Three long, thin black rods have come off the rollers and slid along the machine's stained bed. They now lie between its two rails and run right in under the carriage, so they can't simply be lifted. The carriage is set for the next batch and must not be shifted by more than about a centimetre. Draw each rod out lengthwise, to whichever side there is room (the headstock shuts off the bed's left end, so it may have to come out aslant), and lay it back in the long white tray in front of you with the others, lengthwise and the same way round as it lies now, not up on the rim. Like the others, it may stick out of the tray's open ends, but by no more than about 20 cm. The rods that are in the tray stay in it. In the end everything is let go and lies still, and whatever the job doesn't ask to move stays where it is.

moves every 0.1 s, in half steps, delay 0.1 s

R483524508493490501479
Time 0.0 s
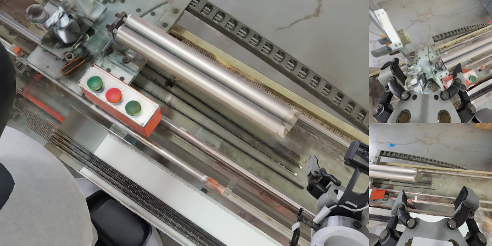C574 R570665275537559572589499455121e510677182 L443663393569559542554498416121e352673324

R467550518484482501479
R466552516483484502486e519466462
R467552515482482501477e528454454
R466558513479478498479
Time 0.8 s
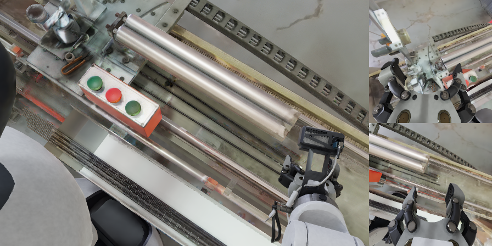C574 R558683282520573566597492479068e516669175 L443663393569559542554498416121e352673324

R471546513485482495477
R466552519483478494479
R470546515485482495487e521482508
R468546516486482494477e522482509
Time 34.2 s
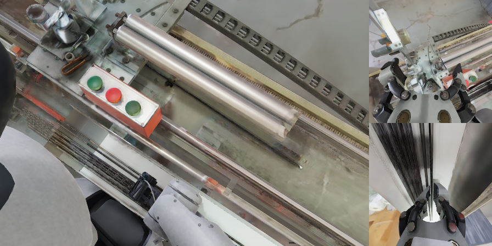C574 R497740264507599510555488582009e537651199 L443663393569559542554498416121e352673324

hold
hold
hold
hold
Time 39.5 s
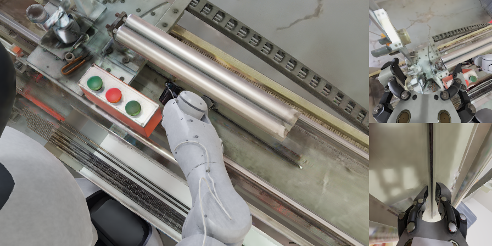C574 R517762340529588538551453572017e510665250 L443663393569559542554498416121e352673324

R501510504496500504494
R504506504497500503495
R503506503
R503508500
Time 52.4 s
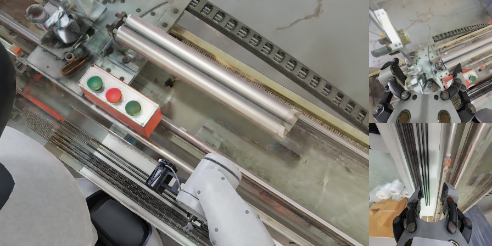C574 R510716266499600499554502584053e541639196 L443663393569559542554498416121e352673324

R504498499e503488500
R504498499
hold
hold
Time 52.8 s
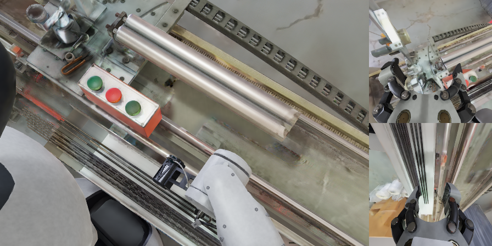C574 R512715266499600499555501583059e541637196 L443663393569559542554498416121e352673324

hold
hold
hold
hold
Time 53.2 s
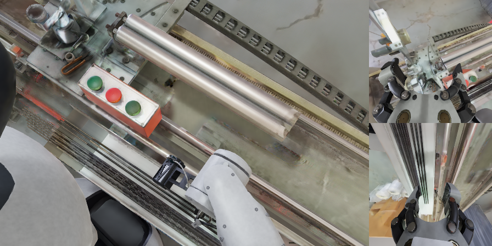C574 R512715266499600499555501583059e541637196 L443663393569559542554498416121e352673324

hold
hold
hold
hold
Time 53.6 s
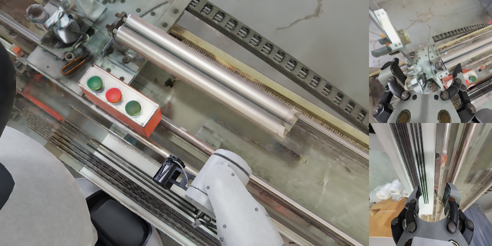C574 R512715266499600499555501583059e541637196 L443663393569559542554498416121e352673324

hold
hold
hold
hold
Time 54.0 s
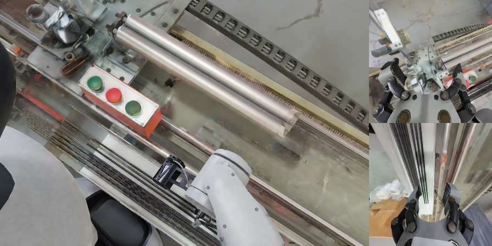C574 R512715267499600499555501583059e541637196 L443663393569559542554498416121e352673324

done
